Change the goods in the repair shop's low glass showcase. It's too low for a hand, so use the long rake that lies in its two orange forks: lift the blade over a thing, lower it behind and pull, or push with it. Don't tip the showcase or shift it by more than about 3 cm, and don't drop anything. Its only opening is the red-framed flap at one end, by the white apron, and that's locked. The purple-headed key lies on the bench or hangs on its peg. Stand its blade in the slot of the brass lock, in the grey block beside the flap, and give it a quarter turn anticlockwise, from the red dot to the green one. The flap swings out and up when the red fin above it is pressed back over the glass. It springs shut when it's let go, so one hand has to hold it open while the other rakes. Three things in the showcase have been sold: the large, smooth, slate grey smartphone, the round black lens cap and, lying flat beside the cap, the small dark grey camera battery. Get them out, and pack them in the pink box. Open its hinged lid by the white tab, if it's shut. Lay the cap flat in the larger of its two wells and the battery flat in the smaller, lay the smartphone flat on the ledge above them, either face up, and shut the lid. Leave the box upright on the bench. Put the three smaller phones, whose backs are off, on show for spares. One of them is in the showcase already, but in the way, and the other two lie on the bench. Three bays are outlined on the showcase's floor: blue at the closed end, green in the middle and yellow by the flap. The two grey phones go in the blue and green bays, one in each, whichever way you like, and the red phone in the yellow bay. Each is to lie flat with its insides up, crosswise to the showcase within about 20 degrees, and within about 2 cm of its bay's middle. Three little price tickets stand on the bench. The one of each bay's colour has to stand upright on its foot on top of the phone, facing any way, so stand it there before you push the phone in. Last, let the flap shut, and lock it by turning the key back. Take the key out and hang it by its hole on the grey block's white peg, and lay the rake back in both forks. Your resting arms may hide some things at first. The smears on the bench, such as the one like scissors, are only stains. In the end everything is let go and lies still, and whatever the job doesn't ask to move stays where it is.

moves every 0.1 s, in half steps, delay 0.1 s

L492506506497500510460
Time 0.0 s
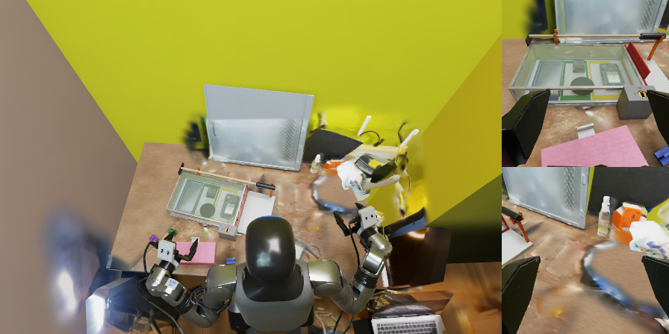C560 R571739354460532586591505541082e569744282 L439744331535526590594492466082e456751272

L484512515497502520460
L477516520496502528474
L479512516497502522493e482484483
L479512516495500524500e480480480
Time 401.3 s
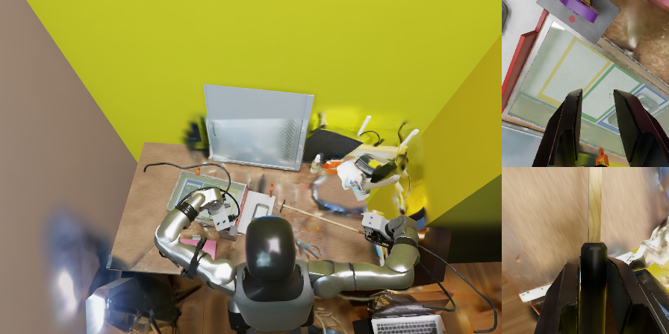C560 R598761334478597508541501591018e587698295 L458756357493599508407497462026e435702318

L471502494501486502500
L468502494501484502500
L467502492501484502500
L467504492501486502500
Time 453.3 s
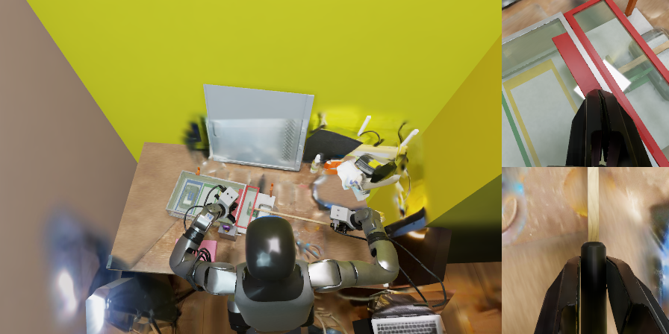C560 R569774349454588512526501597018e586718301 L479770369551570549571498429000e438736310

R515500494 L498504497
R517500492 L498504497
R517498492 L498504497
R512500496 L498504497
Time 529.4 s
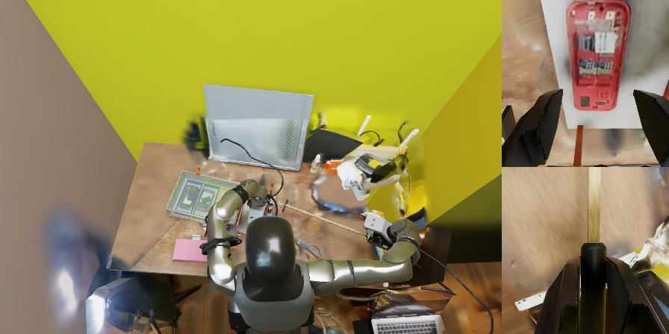C560 R599764334475596511544501590018e587698298 L499776368501600504404499529060e471713340

L502494503
L501494504
L501496504
L501496504
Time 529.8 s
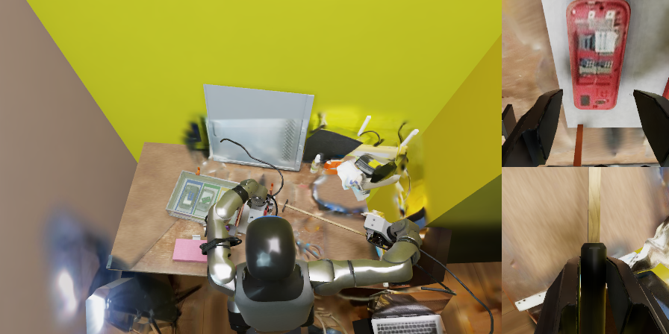C560 R599764334475596511544501590018e587698298 L500776368501600504404499529060e471713340

L500498503
hold
hold
L498498491498494501500
L494496479496490501500
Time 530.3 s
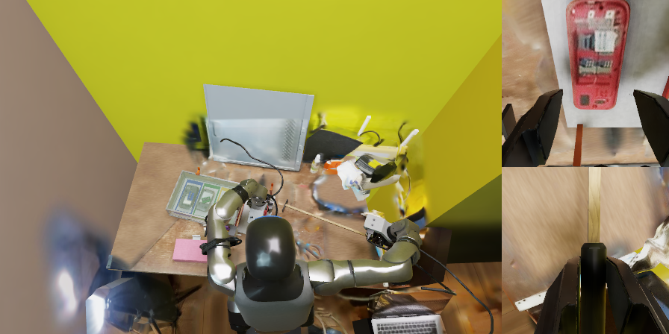C560 R599764334475596511544501590018e587698298 L499776368500600504404499528060e471713340

L496498468492486499500
L497500462489486498500
L499500466489488498500
L499500466489488498500
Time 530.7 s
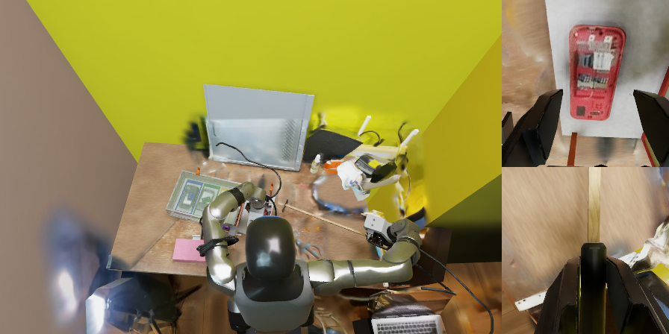C560 R599764334475596511544501590018e587698298 L497776363500600500402500521060e466712339

L498500464489488498500
L495500464489486498500
L497500462489486498500
L499500466489486498500
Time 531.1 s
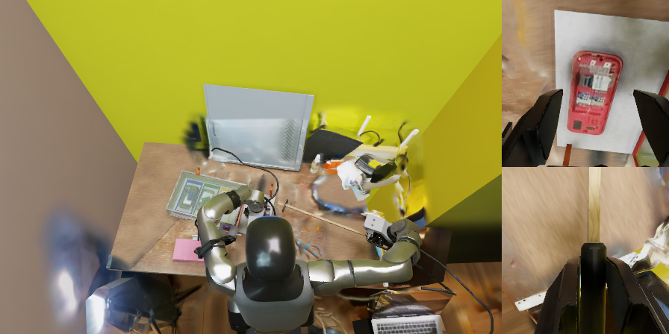C560 R599764334475596511544501590018e587698298 L496776358500600494401501513060e462712338

L498500464489488498500
L498500464487488500500
L494502462487486500500
L496502461487486500500
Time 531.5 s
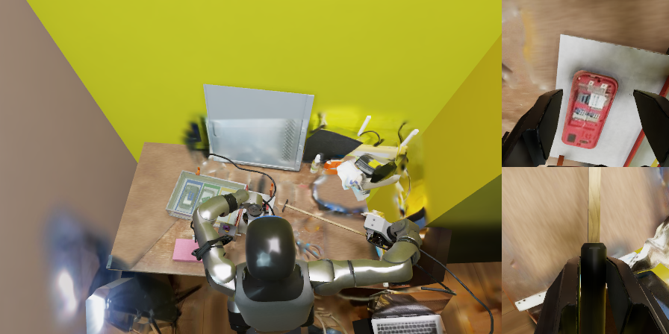C560 R599764334475596511544501590018e587698298 L495775352501599489400501505060e459712337

L494502465489488498500
L496500465489488498500e480512490
L495500464489486498500e477514490
L500498463489486498500
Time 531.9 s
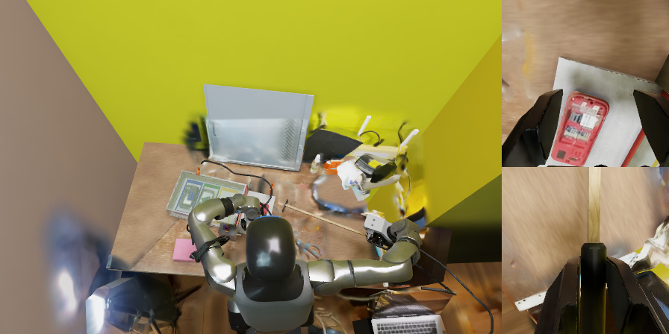C560 R599764334475596511544501590018e587698298 L493776346502598482400501497060e455713336

L501496464489488498500
L499498466489488498500
L498498467489488498500
L498498467490488500500
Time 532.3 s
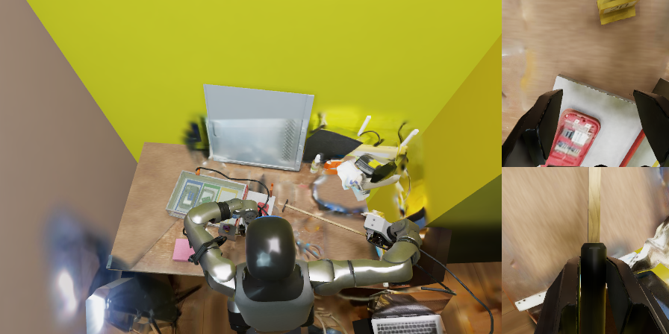C560 R599764334475596511544501590018e587698298 L492776341504597477401501489060e452714334

L498500467490490500500
L498500467492490499500
L497500470492490499500
L497500472492492499500
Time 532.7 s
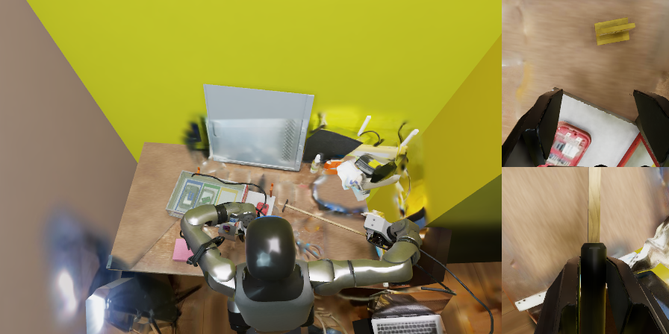C560 R599764334475596511544501590018e587698298 L491775336505596473402500482060e450714333

L500502477492494499500
L499502478492494499500
L499500478492494499500
L497500480494494499500
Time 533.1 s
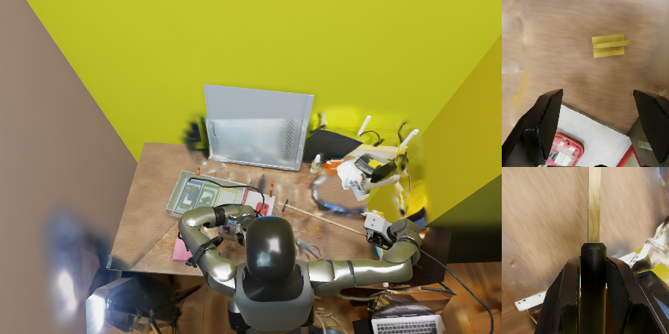C560 R599764334475596511544501590018e587698298 L490775333506595470402500478060e448714332

L500500480494496499500
L498502481494496499500
L500502483494496499500
L500502483494496499500
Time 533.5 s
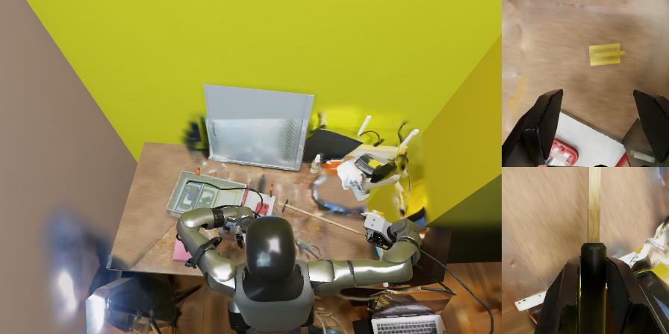C560 R599764334475596511544501590018e587698298 L490775331507595468403499475060e447714331

L500502483494496499500
L500502483494496499500
L500500483494496499500
L500500483494496499500
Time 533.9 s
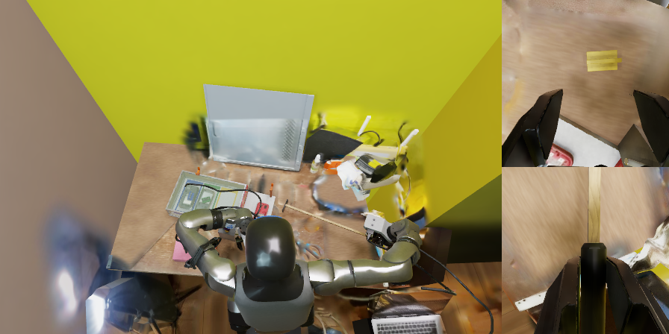C560 R599764334475596511544501590018e587698298 L490775329508594467404499473060e446714331

L498500481494496499500e491512492
L498502481494496499500e491512492
L499500486496496498500
L501498492
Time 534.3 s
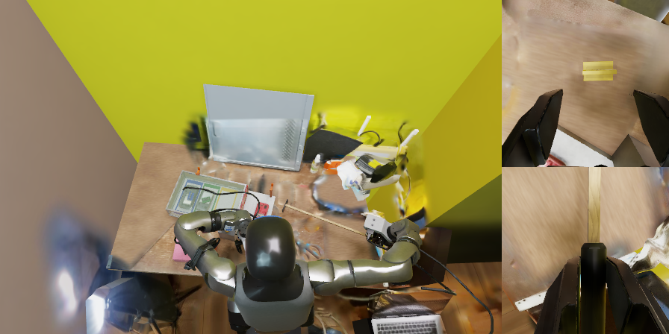C560 R599764334475596511544501590018e587698298 L489775327509593464405498470060e445715330

L501500492
L502500493
L501500494
L501502494
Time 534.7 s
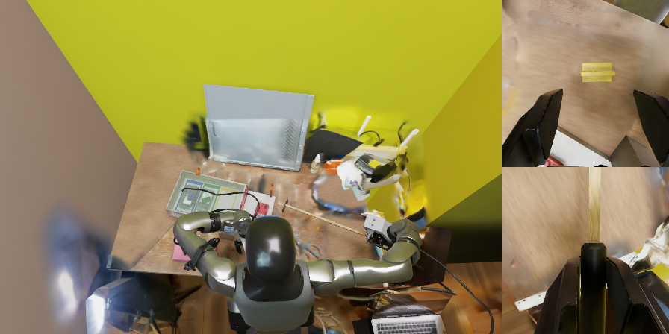C560 R599764334475596511544501590018e587698298 L489775326510593464405498469060e444715329

L501502494
L502502496
L502500496
L502500496
L502500496
L502500496
L502500496
L502500496
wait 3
L501508494497500500500
L503514490
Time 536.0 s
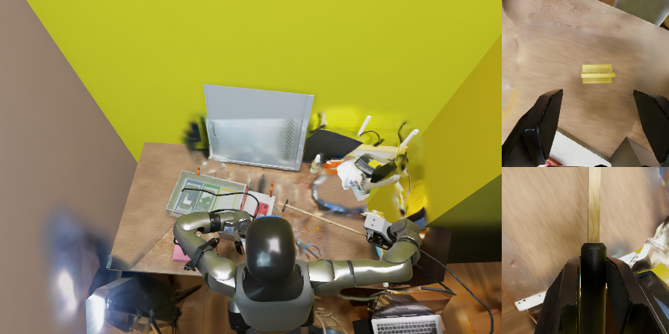C560 R599764334475596511544501590018e587698298 L489775326510593464405498469060e444715329

L503516490
L500516493501496502500
L500516493
L500514490
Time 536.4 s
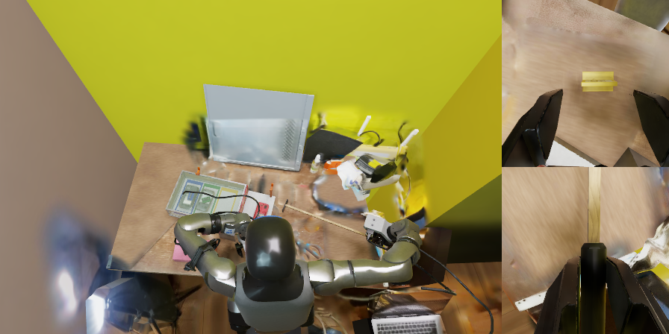C560 R599764334475596511544501590018e587698298 L490778324511592463405498468060e445717329

L500514493
L500510493
L499510496
L499510498
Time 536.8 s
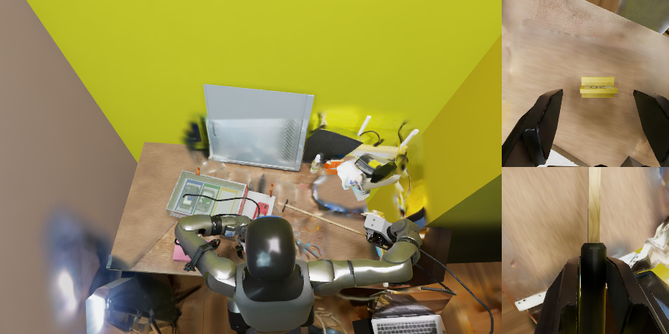C560 R599764334475596511544501590018e587698298 L490779323511592463405498467060e445718329

L499512498
L497512500
L499512498498498501500
L499510498
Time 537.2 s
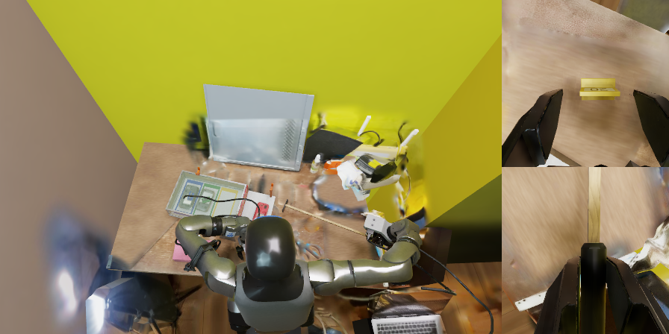C560 R599764334475596511544501590018e587698298 L490781323511592463406498467060e445719329

L499510498
L497510500
L497512500
L497512500
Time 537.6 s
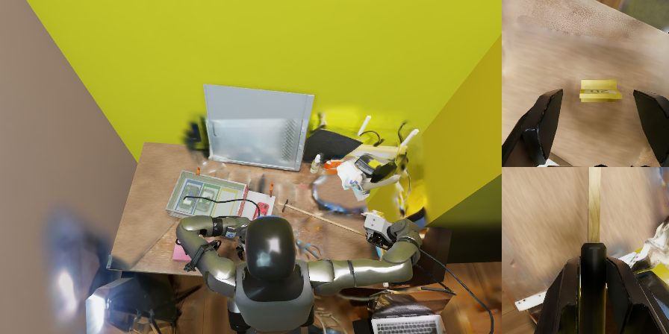C560 R599764334475596511544501590018e587698298 L490782323511592463406498466060e445720329

L497512500
L497510500
L497506500500502500460
L499504498500502500460
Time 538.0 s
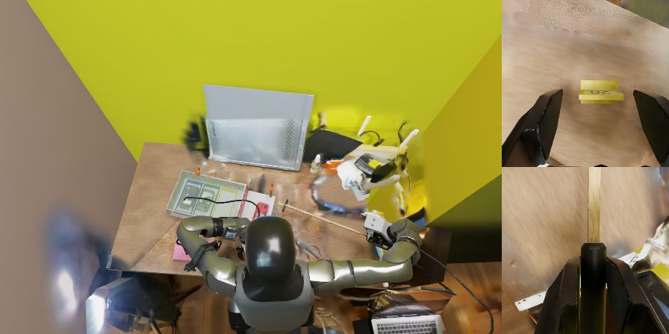C560 R599764334475596511544501590018e587698298 L490784323511592463406498467053e446721329

L499502498500500500460
L497502500500500500467
L498502497500500500467
L498502497500500500467
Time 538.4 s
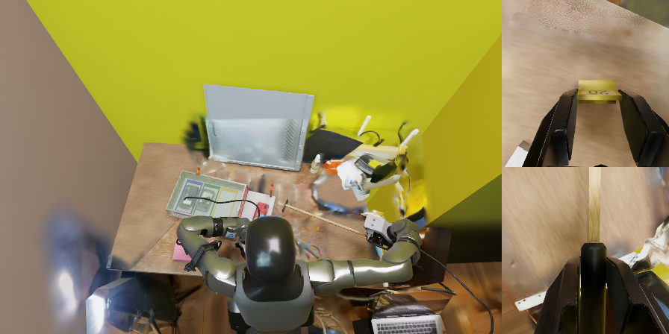C560 R599764334475596511544501590018e587698298 L490784323511592463406498467034e446721329

L496502498
L497502500
L497502500
L497502500
L497502500
L497502500
L497502500
L497502500
L497502500
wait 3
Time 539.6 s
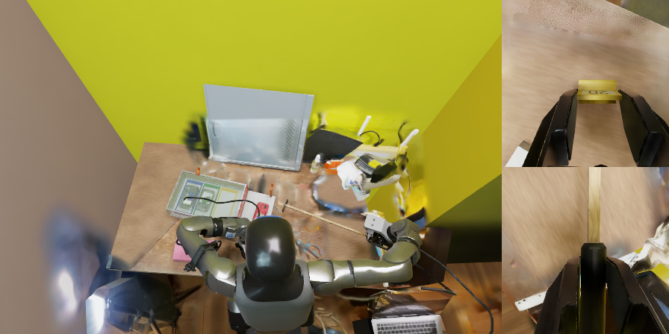C560 R599764334475596511544501590018e587698298 L490784323512592463406499467034e446720329

L498482501500498503490
L500462503500496503490
L504458512500488500490
L512466519498482497490
L512476526499478498490
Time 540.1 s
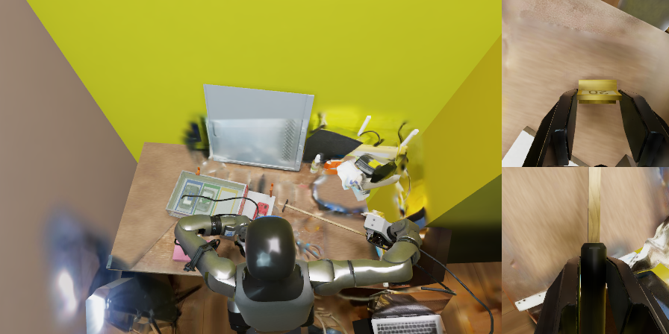C560 R599764334475596511544501590018e587698298 L489779324511592464407497463034e445718329

L513478530500476497490
L511482534502474499490
L511482534500474497490
L512484536500474497490
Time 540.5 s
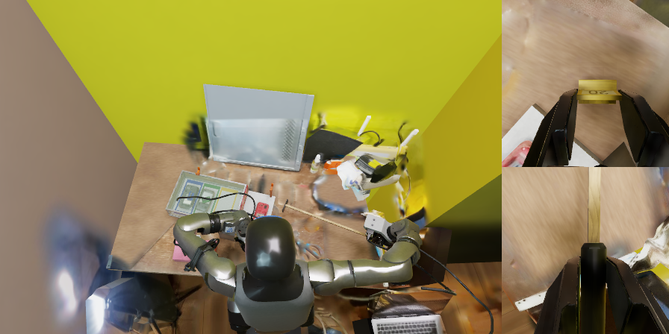C560 R599764334475596511544501590018e587698298 L490777328516592465412497452034e444717329

L511484534500476497490
L512486536502474499490
L513486538503474498490
L513486540503472498490
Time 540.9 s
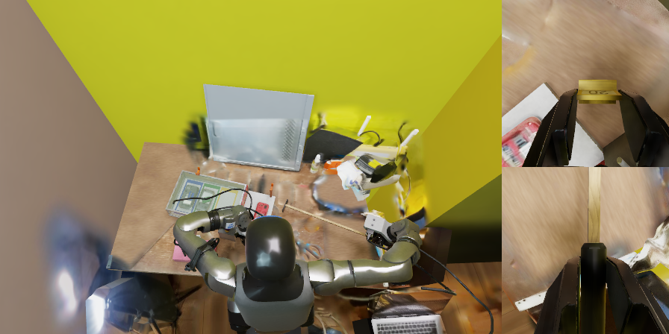C560 R599764334475596511544501590018e587698298 L491775333521592467421496439034e444716329

L511488534503476498490
L514488535500476497490e503510500
L513490538500476497490e504512502
L513490540503474498490
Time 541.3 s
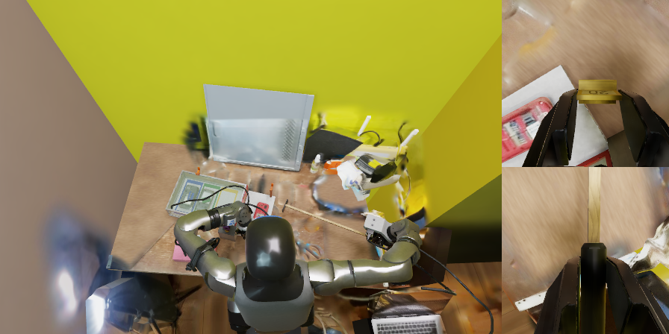C560 R599764334475596511544501590018e587698298 L492775338525592471431496428034e445716329

L510490537503476498490
L511490534503476498490
L513492538502474496490
L513492540502472496490
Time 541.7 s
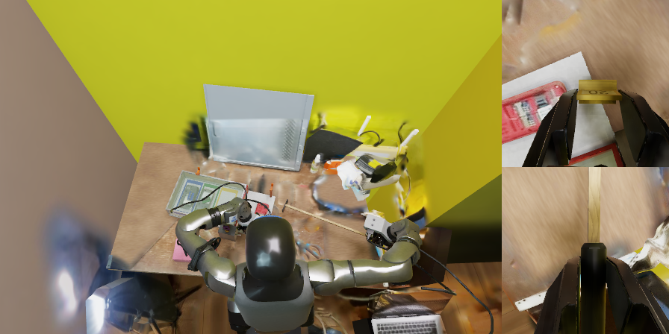C560 R599764334475596511544501590018e587698298 L493774343529592475442496419034e446718330

L511492534502476496490
L511490534502476499490
L512492536502476499490
L513490538503474498490
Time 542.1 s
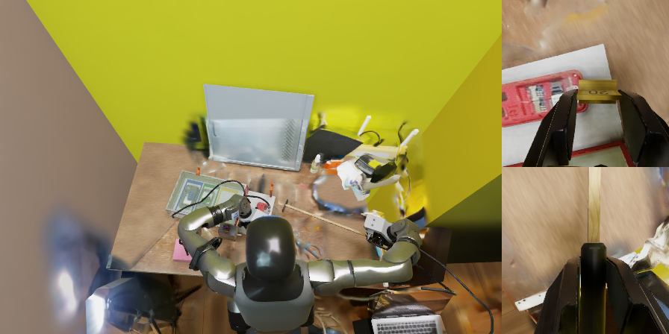C560 R599764334475596511544501590018e587698298 L495775348532592479454496411034e447718331

L510488537503476498490
L511488534502478496490
L510488533502480496490
L510488533505480496490
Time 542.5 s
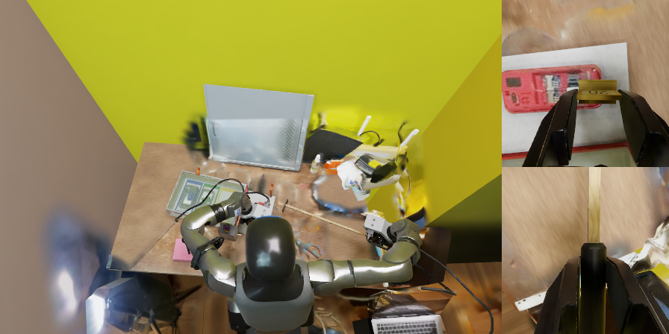C560 R599764334475596511544501590018e587698298 L496775352534593483466496406034e449719332

L509488528503482498490
L510488527503484498490
L509488526503486498490
L510488523505490496490
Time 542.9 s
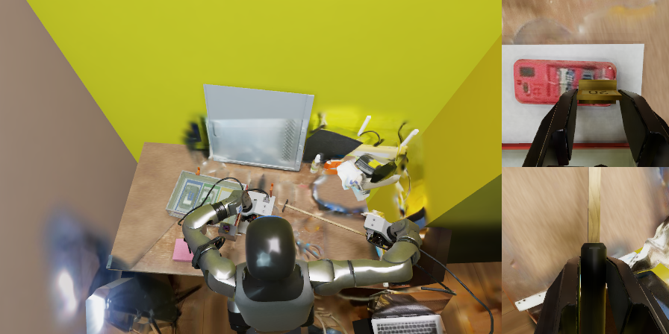C560 R599764334475596511544501590018e587698298 L496775355535593487475496403034e450719332

L508486521504490495490
L510486520504490495490
L510486520502490496490
L509488518503492498490
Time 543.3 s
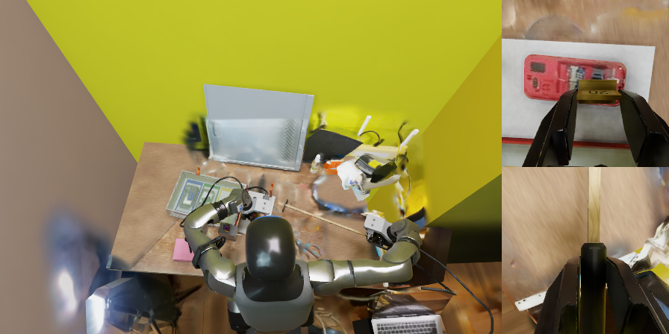C560 R599764334475596511544501590018e587698298 L497775358536593489481496402034e451720333

L509488518503492498490
L509486518505492496490
L510486520505490496490
L510486520503490498490
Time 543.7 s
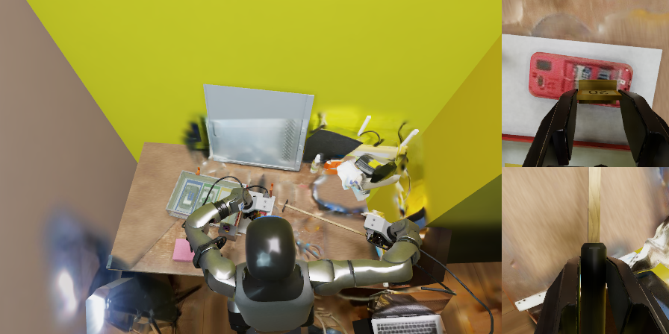C560 R599764334475596511544501590018e587698298 L497775359536593491485496401034e452720333

L510486520502490496490
L507486520502490496490
L507486520505492496490
L509486518505492496490
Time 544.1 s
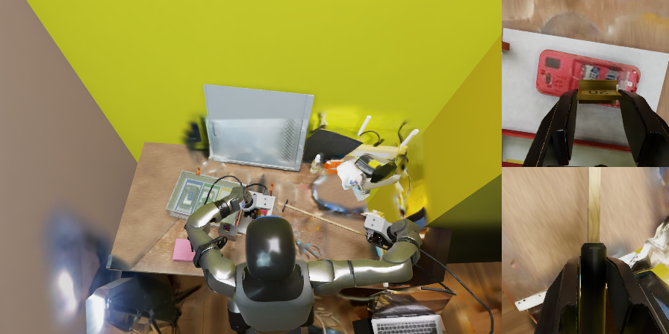C560 R599764334475596511544501590018e587698298 L497775361537593493490496401034e453720334

L508486514503496498490
L508486511
L507486510e503504500
L506488508e502506499
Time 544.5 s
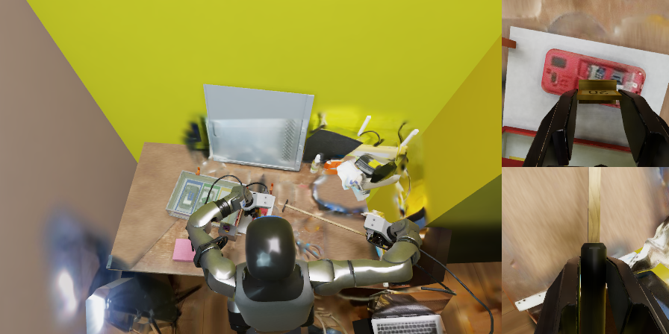C560 R599764334475596511544501590018e587698298 L498774362537593493492496400034e453720334

L506488511505498496490
L506488511505498496490
L506488508
L506488508
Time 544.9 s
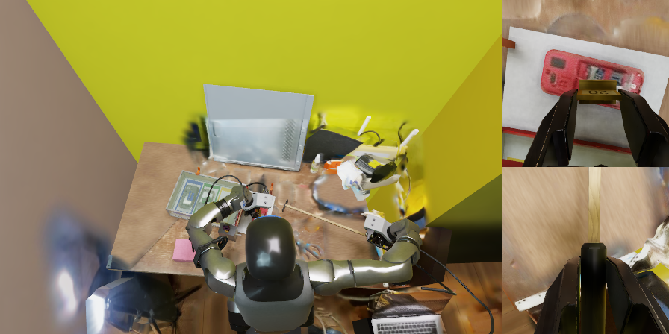C560 R599764334475596511544501590018e587698298 L498774362537593493493496400034e453721334

L506488508
L506488508
L506490508
L506490508
L505490506
L504492505
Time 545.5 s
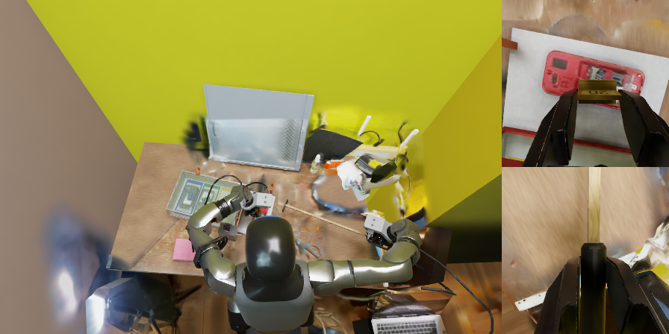C560 R599764334475596511544501590018e587698298 L498774362538592494493496400034e453721334

L504492505
L504492505
L504492505
L504492505
L505492506
L503492508
L503492508
L503492508
L505492506
L505492506
L504492505
L505496506
L505498506
L503502508
L502504506
L504504505
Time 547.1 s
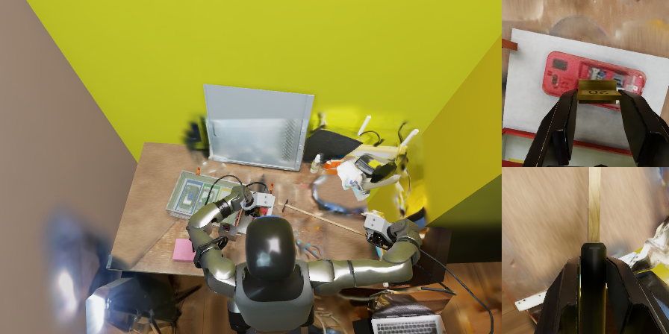C560 R599764334475596511544501590018e587698298 L498775362538592494493496400034e454722334

L504504505
L504506505
L502506506
L502506506
